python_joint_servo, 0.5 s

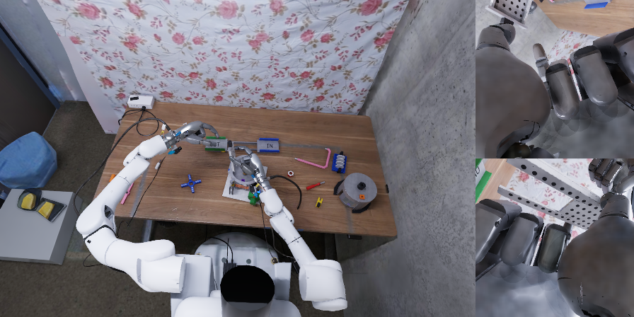R joints -61 -21 -27 -111 13 3 -8, 527 53 252, 20 98 5, -95 19 23, 47, tips -62 -136 230, -61 -196 232, -21 -142 134, -1 -145 130, 17 -145 120. L joints 18 66 48 -92 -40 -18 -25, 560 129 305, -26 -80 -53, 97 -22 -13, 27, tips -76 149 215, -76 187 216, -35 150 115, -15 151 116, 7 157 113. Camera -93 26 1264, 51 0 -86, 5 -100 2
right.servo_j([-1.059, -0.368, -0.479, -1.944, 0.218, 0.045, -0.135])
right.gripper.move(0.047)
right.move_thumb(-0.062, -0.136, 0.230)
right.move_index(-0.061, -0.196, 0.232)
right.move_middle(-0.021, -0.142, 0.134)
right.move_ring(-0.001, -0.145, 0.130)
right.move_little(0.017, -0.145, 0.120)
left.servo_j([0.322, 1.157, 0.830, -1.604, -0.698, -0.321, -0.436])
left.gripper.move(0.027)
left.move_thumb(-0.076, 0.149, 0.215)
left.move_index(-0.076, 0.187, 0.216)
left.move_middle(-0.035, 0.150, 0.115)
left.move_ring(-0.015, 0.151, 0.116)
left.move_little(0.007, 0.157, 0.113)

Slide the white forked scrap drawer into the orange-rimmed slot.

right.servo_j([-1.056, -0.368, -0.479, -1.944, 0.218, 0.045, -0.135])
right.gripper.move(0.000)
left.servo_j([0.377, 1.178, 0.817, -1.677, -0.830, -0.260, -0.370])
left.gripper.move(0.026)
